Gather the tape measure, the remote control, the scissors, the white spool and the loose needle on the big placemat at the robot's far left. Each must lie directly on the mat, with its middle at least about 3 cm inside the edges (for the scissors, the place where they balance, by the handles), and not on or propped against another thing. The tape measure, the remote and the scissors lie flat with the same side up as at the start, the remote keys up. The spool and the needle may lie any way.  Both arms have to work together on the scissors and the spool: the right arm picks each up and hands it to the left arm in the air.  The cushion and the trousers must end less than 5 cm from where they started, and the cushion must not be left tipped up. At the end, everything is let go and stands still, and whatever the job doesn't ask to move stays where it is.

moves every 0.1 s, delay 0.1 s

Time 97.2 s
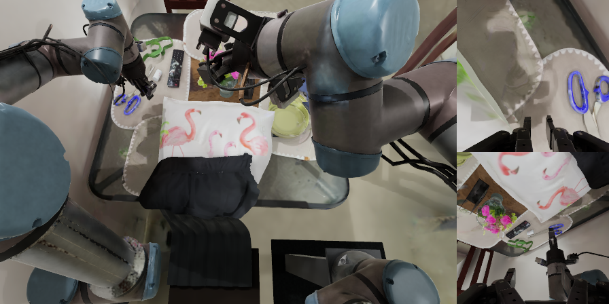C567 R488587340448564556427500432064 L425665373500600499421500561022

L491517393501538500500
L494520395501537500500
L496523400501535500500
L499525406500533500500
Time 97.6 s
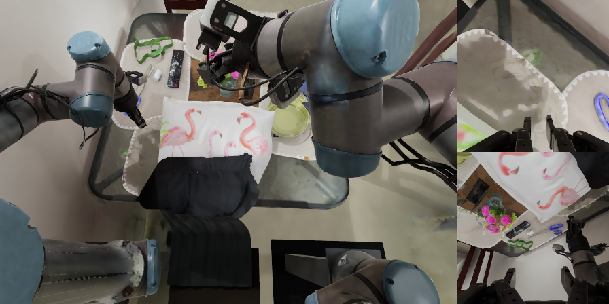C567 R488587340448564556427500432064 L422669347500600500444500583022

L500526415500530500500
L501525424500527500500
L502523436500523500500
L502519449501518500500
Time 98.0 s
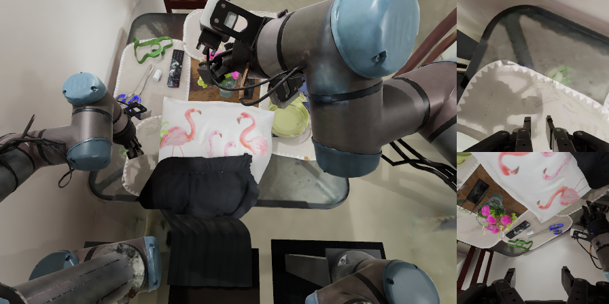C567 R488587340448564556427500432064 L421675324500600499470501595022

L502514463501513500500
L501509477501508500500
L501505487501505500500
L500502493
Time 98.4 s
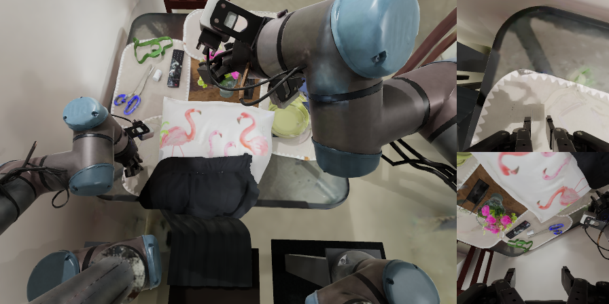C567 R488587340448564556427500432064 L422679315500600500479500598022

L500500497
hold
hold
hold
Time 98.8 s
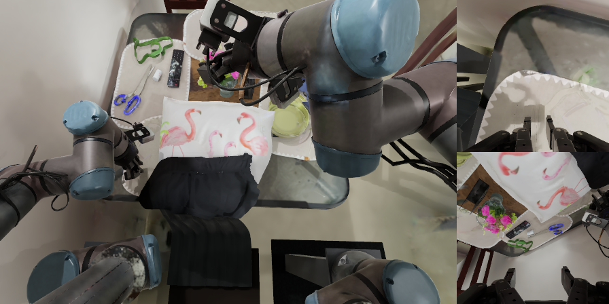C567 R488587340448564556427500432064 L422679314500600500481500598022

hold
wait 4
L499509500
L498525500499498500500
L498534499
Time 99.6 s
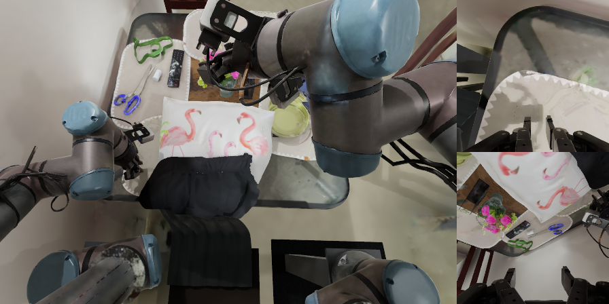C567 R488587340448564556427500432064 L422679314500600501481499598022

L498530498
L499522498
L499513498
L499507499
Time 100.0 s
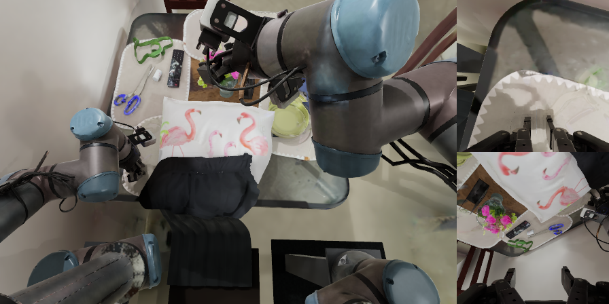C567 R488587340448564556427500432064 L421686314500600500479500598022

L500504499
L500502499
hold
hold
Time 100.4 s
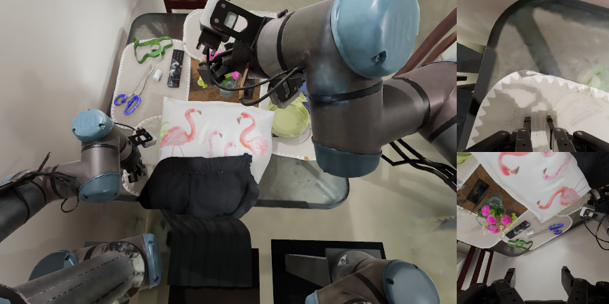C567 R488587340448564556427500432064 L421687314500600500479500598022

L500501499500500500492
L500501500500500500492
L500501500500500500492
hold
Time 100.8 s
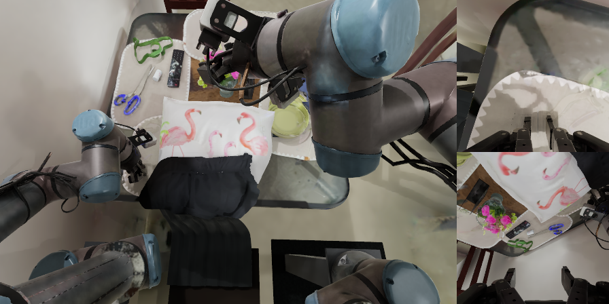C567 R488587340448564556427500432064 L421687314500600500479500598014

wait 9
L500501500
hold
hold
hold
hold
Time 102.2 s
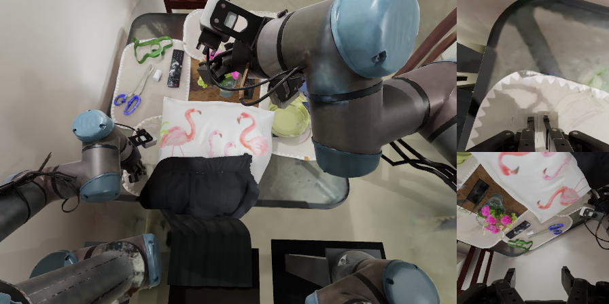C567 R488587340448564556427500432064 L421688314500600500479500598013

hold
hold
hold
hold
hold
hold
L500501500
hold
hold
hold
hold
hold
hold
L500501500
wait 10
L500501500
hold
hold
hold
hold
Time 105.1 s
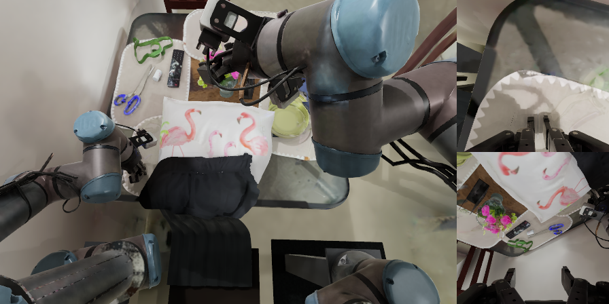C567 R488587340448564556427500432064 L421689314500600500479500598013

hold
hold
L500501500
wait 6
L500500499500500500493
L500500499500500500493
L500500499500500500493
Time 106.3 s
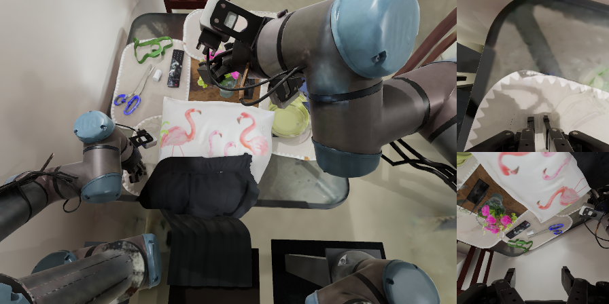C567 R488587340448564556427500432064 L421689314500600500479500598013

hold
L501498498
L500498499
L500498499
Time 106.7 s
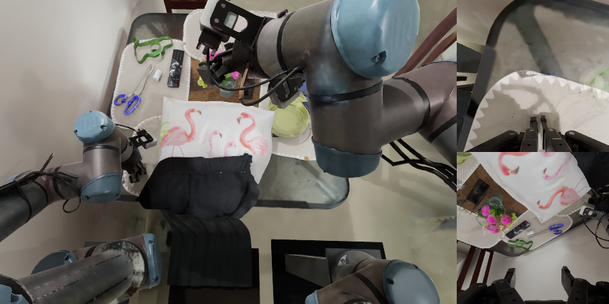C567 R488587340448564556427500432064 L421689314500600500479500598006

L500498500
L500498500
hold
hold
hold
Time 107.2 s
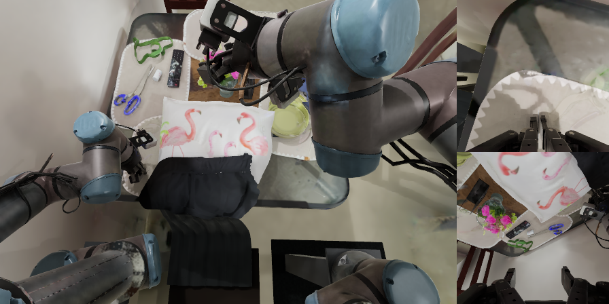C567 R488587340448564556427500432064 L421688314500600500479500598006

hold
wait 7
L500500500500500500493
L500500500500500500493
L500500500500500500493
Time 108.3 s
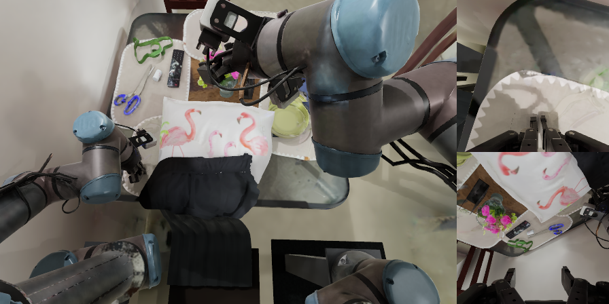C567 R488587340448564556427500432064 L421688314500600500479500598006

hold
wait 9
L500498500
L500496500
L500482503
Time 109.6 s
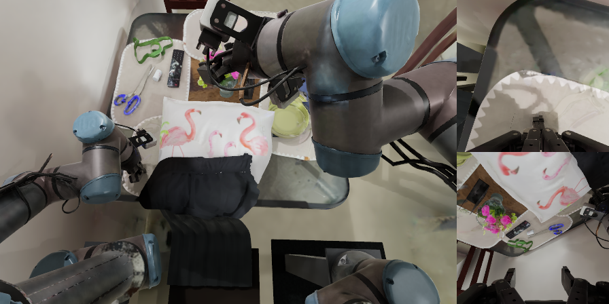C567 R488587340448564556427500432064 L421688314500600500479500598000

L500469506
L500457518
L500450529
L500456529
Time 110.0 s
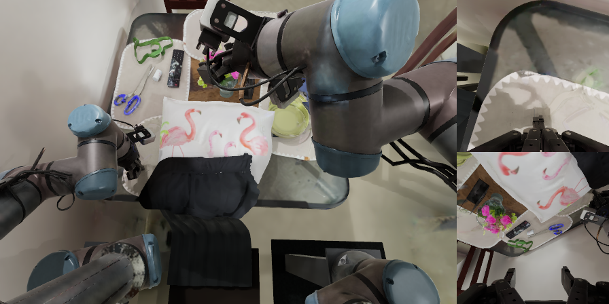C567 R488587340448564556427500432064 L421681316500600500479500598000

L500465526
L500477517
L500487510
L500493505
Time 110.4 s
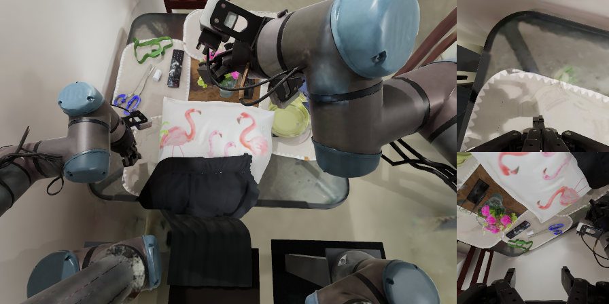C567 R488587340448564556427500432064 L421673322500600500479500598000

L500497502
hold
hold
hold
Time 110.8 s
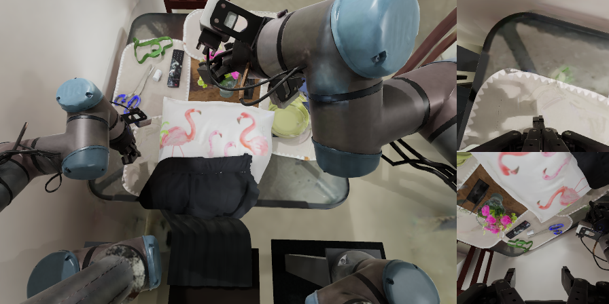C567 R488587340448564556427500432064 L421672323500600500479500598000

L501500500500500500514
L500500500500500500511
L500500500500500500511
L500500500500500500511
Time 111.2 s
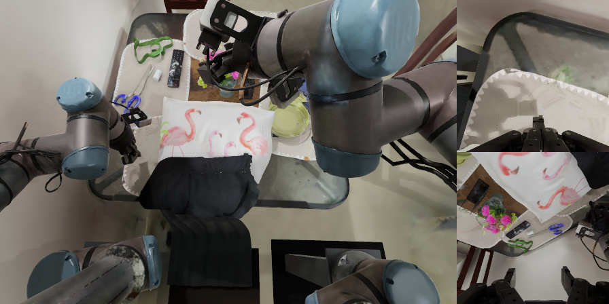C567 R488587340448564556427500432064 L421672323500600500479500598012

hold
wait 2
L500511496
L500534485
L500556471
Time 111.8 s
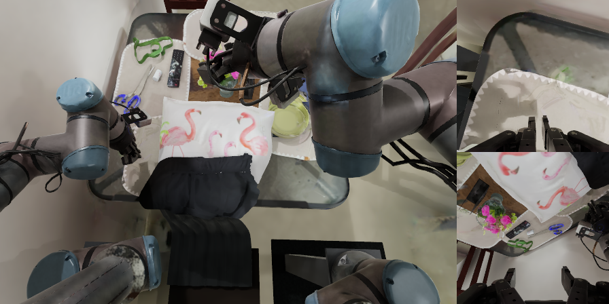C567 R488587340448564556427500432064 L421672323500600500479500598011

L501561466
L501548471
L501532480
L500518488
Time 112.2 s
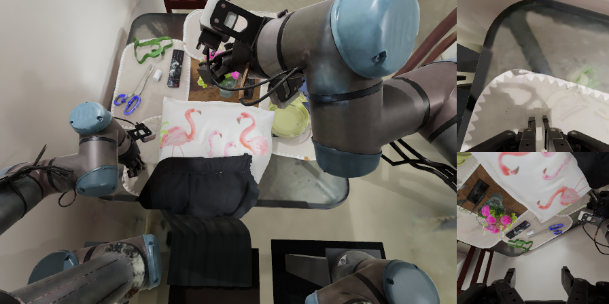C567 R488587340448564556427500432064 L421686316500600500479500598011

L500509493
L500505496
L500503498
L500502499
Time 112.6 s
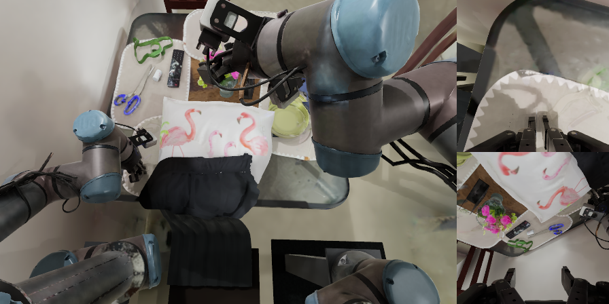C567 R488587340448564556427500432064 L421688314500600500479500598011

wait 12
L500501500
hold
hold
hold
